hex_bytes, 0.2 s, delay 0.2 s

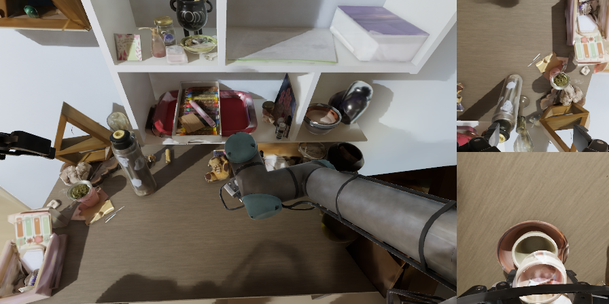R 120 661 396, 27 94 21, -62 0 79, 60. L -386 342 274, -3 89 45, -100 -1 -5, 87. Camera 765, 2 76 64, 100 -3 0

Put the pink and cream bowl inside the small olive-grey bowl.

80680480E800800800C61800800800800800800002
